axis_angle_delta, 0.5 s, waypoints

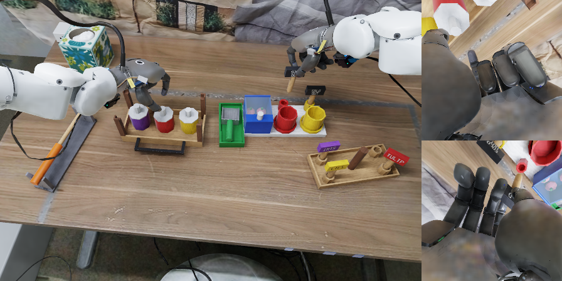R 733 -104 176, -6 40 -91, 99 13 -1, 11, tips -75 152 230, -75 174 228, -92 134 186, -105 129 162, -108 128 139. L 633 254 123, 8 5 -100, 100 -4 8, 38, tips -74 137 220, -73 188 220, -36 153 135, -15 153 131, 1 157 123. Camera 98 48 786, 54 7 -84, 12 -99 0

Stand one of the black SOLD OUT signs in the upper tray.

right position: -3.7 -8.5 2.4; rotation: 0.03 -0.25 0.97 2.6; gripper: 0.0; little: 0.0 0.0 0.0
left position: 0.0 0.0 0.0; gripper: 3.7; thumb: 0.0 0.0 0.0; index: 0.0 0.0 0.0
